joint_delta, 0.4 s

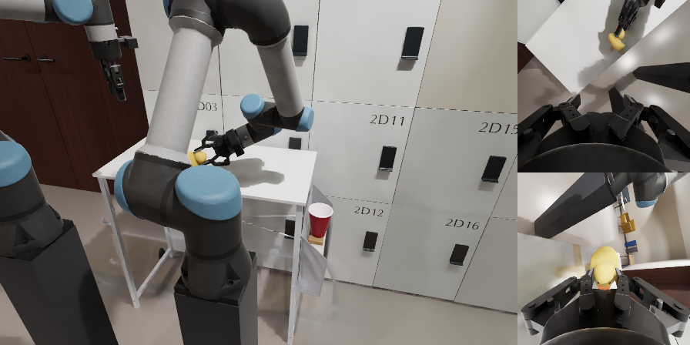R joints -192 -57 111 -96 -38 142, 472 -14 81, -29 86 -41, 15 47 87, 39. L joints -212 -112 120 -99 -90 8, 354 183 320, 2 -2 -100, -65 -76 0, 85. Camera -460 -460 576, 85 22 -48, 24 -97 -1

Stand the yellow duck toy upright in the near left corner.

R565479409533349867462 L373600580243548348500
